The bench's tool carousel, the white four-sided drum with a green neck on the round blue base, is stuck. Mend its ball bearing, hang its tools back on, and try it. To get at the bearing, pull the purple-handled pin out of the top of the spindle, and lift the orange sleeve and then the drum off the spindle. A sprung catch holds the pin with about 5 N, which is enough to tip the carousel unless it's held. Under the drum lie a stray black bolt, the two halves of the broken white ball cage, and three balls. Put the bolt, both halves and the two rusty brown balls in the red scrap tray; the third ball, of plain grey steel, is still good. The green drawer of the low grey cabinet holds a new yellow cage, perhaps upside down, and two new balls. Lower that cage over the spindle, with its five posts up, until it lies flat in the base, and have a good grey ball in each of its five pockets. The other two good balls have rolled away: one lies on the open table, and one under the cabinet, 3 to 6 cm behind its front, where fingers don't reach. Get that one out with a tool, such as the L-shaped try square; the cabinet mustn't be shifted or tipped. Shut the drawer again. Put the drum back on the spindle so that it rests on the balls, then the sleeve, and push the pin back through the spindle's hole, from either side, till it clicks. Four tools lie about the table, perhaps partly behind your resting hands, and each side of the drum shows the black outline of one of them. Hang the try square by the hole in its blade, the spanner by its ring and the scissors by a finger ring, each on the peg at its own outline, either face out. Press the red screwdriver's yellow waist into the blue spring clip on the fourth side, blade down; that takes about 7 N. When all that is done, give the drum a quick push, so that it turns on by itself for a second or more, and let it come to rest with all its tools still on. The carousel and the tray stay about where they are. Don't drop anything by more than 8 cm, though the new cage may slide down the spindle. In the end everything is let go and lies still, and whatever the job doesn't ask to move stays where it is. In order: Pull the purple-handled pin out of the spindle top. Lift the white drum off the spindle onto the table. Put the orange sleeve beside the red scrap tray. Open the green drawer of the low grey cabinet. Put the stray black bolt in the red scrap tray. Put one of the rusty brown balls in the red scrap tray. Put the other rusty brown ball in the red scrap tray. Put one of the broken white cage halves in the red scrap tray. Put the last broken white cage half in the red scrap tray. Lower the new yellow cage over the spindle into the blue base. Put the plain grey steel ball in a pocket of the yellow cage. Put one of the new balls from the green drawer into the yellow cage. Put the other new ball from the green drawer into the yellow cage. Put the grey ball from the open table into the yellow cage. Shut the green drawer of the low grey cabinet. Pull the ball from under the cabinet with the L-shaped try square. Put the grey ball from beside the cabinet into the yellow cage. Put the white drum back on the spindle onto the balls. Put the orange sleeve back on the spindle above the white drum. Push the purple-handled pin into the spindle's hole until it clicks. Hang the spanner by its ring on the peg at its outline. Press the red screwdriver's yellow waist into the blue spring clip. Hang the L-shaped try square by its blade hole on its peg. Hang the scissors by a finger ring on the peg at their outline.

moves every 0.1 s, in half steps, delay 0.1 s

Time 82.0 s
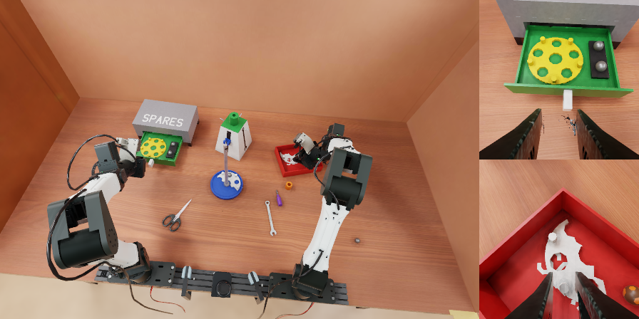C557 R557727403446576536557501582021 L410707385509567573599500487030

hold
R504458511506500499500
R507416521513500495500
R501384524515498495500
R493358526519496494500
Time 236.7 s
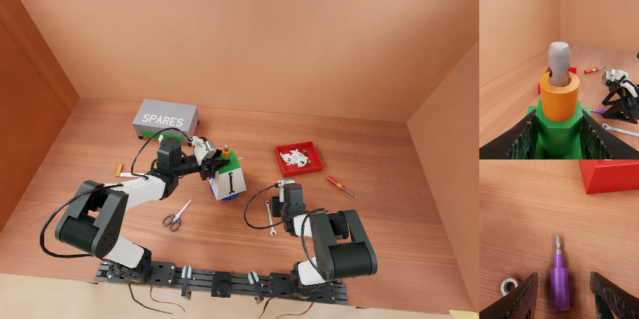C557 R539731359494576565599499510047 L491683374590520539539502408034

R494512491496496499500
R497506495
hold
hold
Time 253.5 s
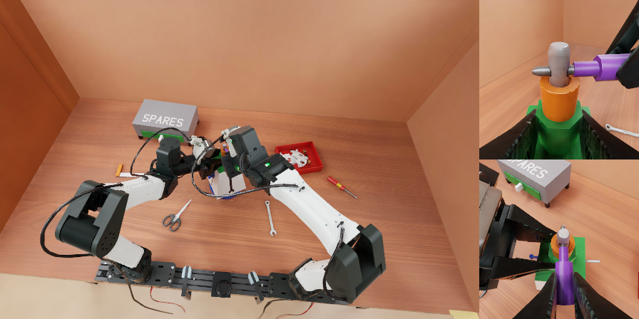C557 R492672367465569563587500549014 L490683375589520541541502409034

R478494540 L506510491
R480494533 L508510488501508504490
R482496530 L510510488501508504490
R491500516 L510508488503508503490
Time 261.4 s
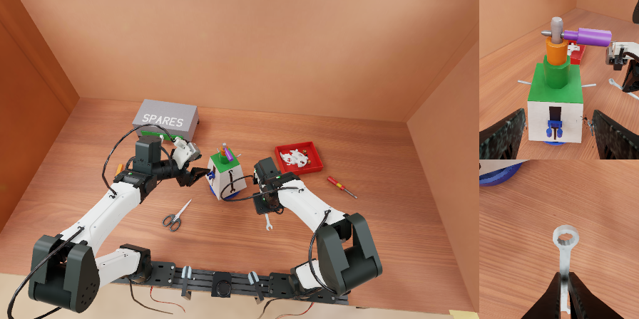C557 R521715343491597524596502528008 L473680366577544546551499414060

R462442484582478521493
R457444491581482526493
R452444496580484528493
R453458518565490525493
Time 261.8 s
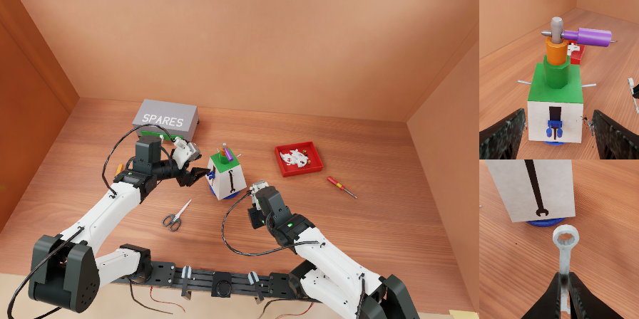C557 R511706342468570564590502543008 L473680366577544546551499414060

R457476536549494520493
R471494545528498506493
R480510539509500494493
R491502524505500493493
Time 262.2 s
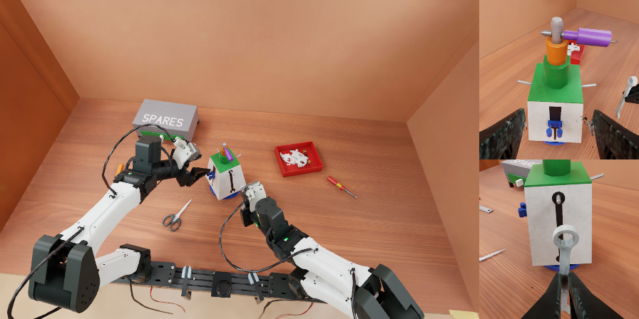C557 R503702348457546578588503547008 L473680366577544546551499414060

R494480518508500498493
R495464515511500502493
R495464515511500502493
R495464515511500502493
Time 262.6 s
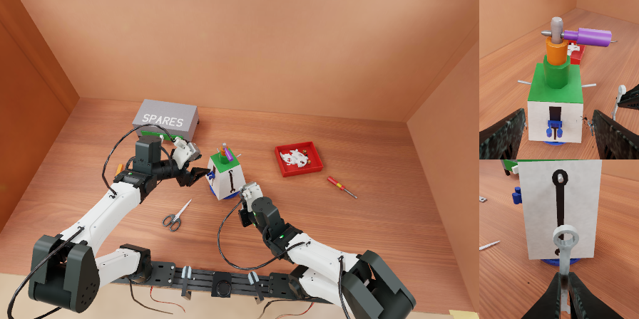C557 R502706348458549576588502548008 L473680366577544546551499414060

R495464515511500502493
R495466515509500504493
R496472511507500503493
R497482505
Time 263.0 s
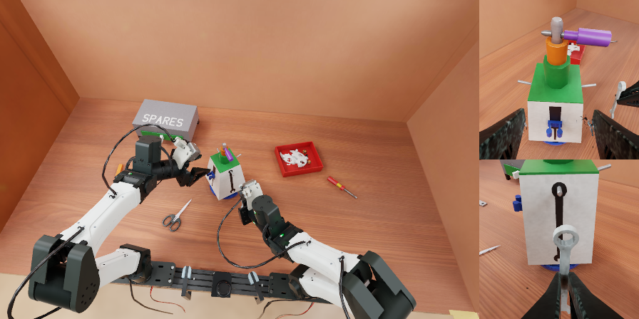C557 R502703350458547578588500547008 L473680366577544546551499414060

R498490502
hold
hold
hold
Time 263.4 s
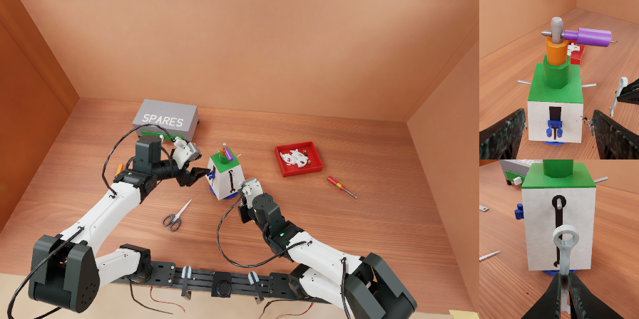C557 R502701350457545578588500548008 L473680366577544546551499414060

hold
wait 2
R492498510
R483496518498498498493
R479498527
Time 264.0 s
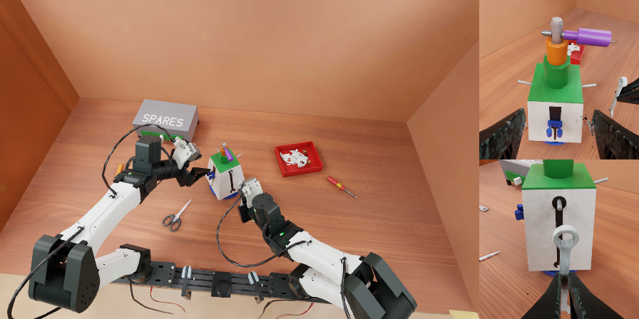C557 R501701351458545578588500548008 L473680366577544546551499414060

R480502529
R485510524
R486510519
R490508510
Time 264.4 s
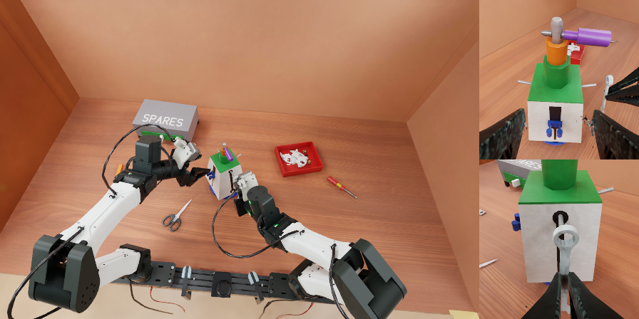C557 R498700356458546578588500547008 L473680366577544546551499414060

R493506506
R496504501
R496506501
R496506501
R496506501
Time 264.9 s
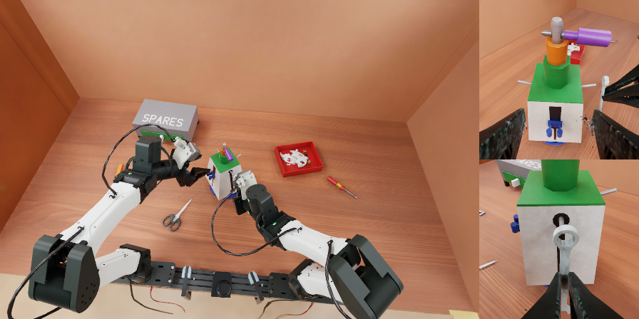C557 R498701357458546578588500548008 L473680366577544546551499414060

R498506500
hold
hold
hold
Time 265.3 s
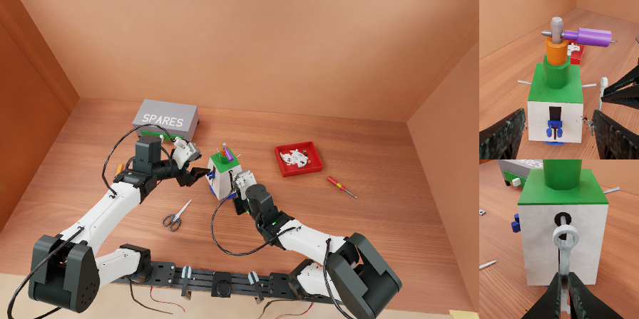C557 R497701357458547578588500548008 L473680366577544546551499414060

hold
R496504511
R492508520498504502493
R489512523498502500493
R486510519
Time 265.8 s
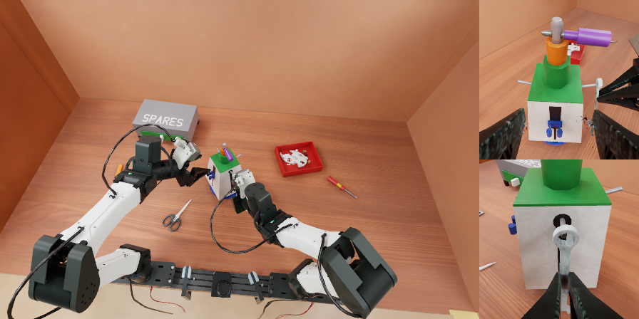C557 R496702359458547578588500548008 L473680366577544546551499414060

R490506512
R495502505
hold
R498496502
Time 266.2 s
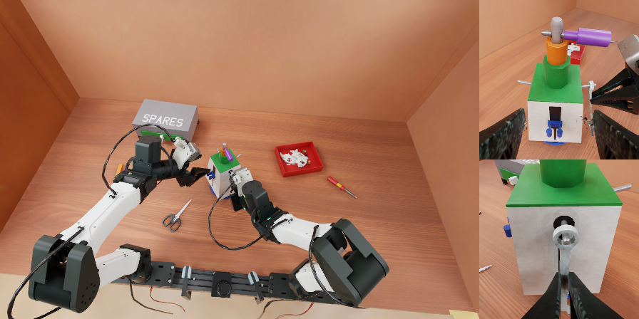C557 R495704361458547577588500548008 L473680366577544546551499414060

R498498502
R498498500
hold
hold
R500500500500500500523 L495540478491494504485
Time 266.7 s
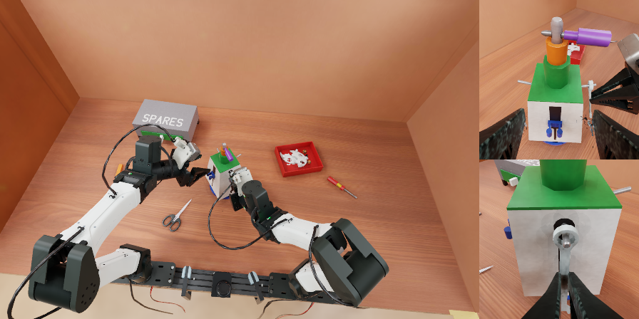C557 R495703361458547578588500548008 L473680366577544546551499414060

R500500500500500500523 L489580457481488508485
R513502477498500500516 L481628439473468518460
R527506453 L476654434469450527461
R545502431497502497500 L480652455475440528474
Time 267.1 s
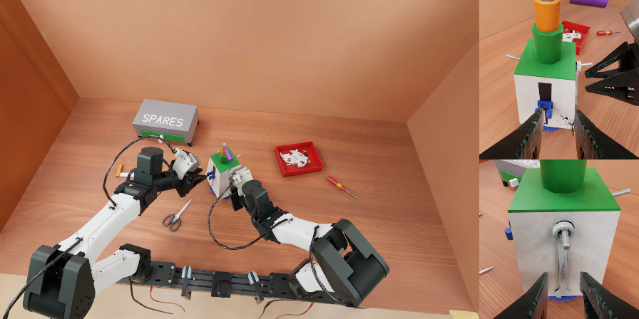C557 R495702360458546578588500548029 L472691358572551547557496418017

R558508416494502491500 L478644482483434528493
R577496447496504482500 L477614507488442521500
R594482482499508476500 L477586515491452516500
R623508513488510455508 L474556514494468511500
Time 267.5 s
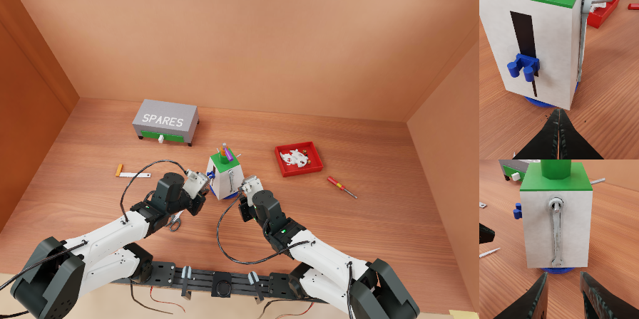C557 R505700350461550577589498546029 L474707355555559559574499432000

R633522529479506441508 L478540503494480509500
R636520543472498434509 L480536494493488508500
R633522547463490432506 L486532491495492507500
R635524549453484432509 L489532488495496507500
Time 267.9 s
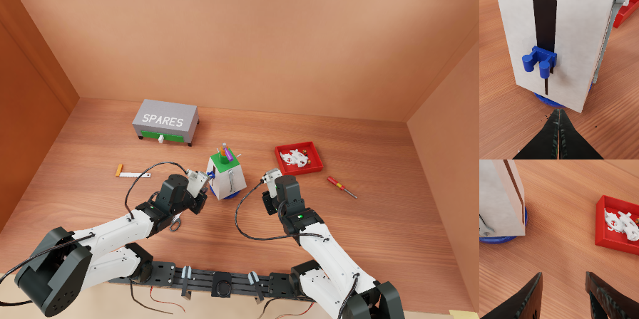C557 R531703356488571570590478537040 L472709357549560564580499440000

R639524548445482436506 L491532486495496507500
R639520550440478447507 L492526490495498505500
R643520549435476455505 L495514495
R646524551434474467500 L498506498
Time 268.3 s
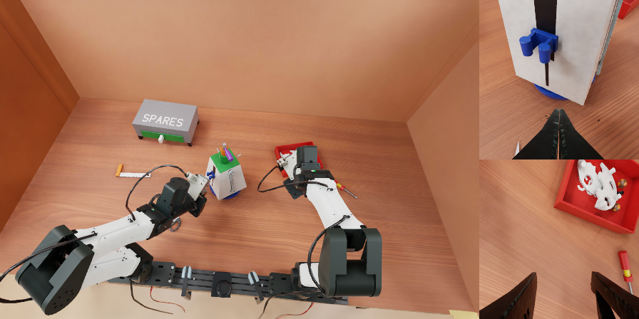C557 R554708364510591540582470549050 L471713356546562563581500441000

R645526549436472479500
R643534549441472490500
R641542548445472500500
R617554539456476505500
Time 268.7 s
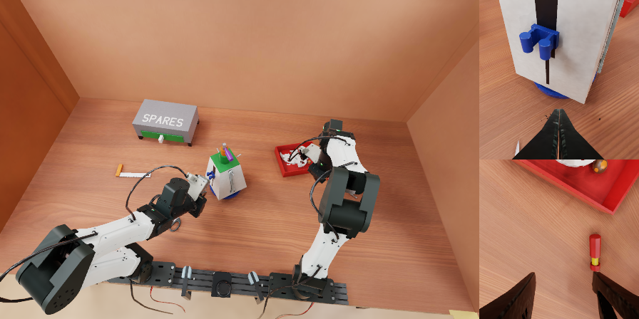C557 R579712374516599505576484563052 L471713356546562563581500441000

R592562529467478507500
R549562510479482507500
R520562500487486505500
R504540491491490504500
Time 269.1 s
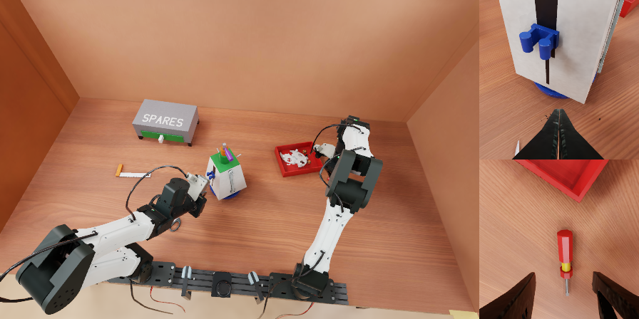C557 R593721379512599491572497570052 L471713356546563563581500441000

R500526490492492502500
R499516486492494502500
R499516486492496502500
R499516486492496502500
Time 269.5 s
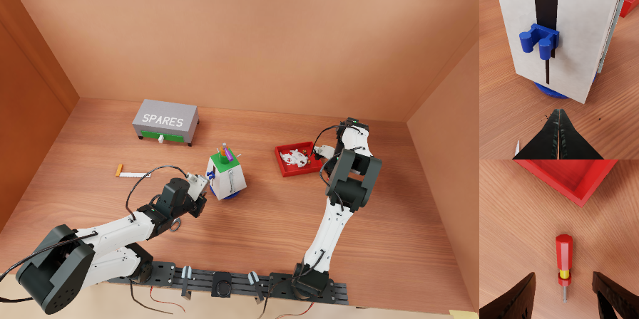C557 R594723380512599490570498571052 L471713356546563563581500441000

R499516486492496502500
R499514486492496502500
R497512488494498501500
R500508490
